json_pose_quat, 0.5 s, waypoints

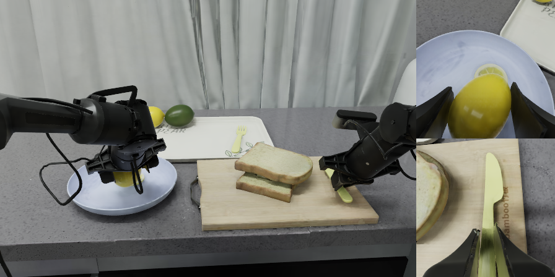R 307 -256 45, 57 10 -82, -1 -99 -13, 13. L 362 166 66, 68 21 -70, 38 -92 10, 62. Camera -273 59 426, 90 -8 -43, -9 -100 0
{"right": {"position": [0.307, -0.256, 0.045], "rotation": [0.059, -0.953, 0.022, -0.297], "gripper": 0.013}, "left": {"position": [0.362, 0.166, 0.066], "rotation": [0.032, -0.900, -0.199, -0.386], "gripper": 0.062}}

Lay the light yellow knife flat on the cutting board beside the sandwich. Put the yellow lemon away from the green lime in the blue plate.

{"right": {"position": [0.315, -0.251, 0.037], "rotation": [0.068, -0.947, 0.030, -0.314], "gripper": 0.007}, "left": {"position": [0.365, 0.178, 0.044], "rotation": [0.083, -0.896, -0.182, -0.397], "gripper": 0.056}}
